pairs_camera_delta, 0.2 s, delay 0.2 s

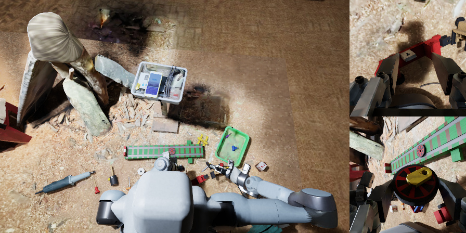R 221 309 1263, -72 -19 67, 57 40 72, 56. L 45 368 1351, 37 34 86, 91 -30 -28, 41. Camera 1568, 0 -40 -92

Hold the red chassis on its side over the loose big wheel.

R: position x=+1 y=+1 z=+1 rotation rx=-0.2 ry=+0.1 rz=+0.0 grip=-41 | L: position x=+24 y=+26 z=+30 rotation rx=-15.9 ry=-7.8 rz=-1.2 grip=-1
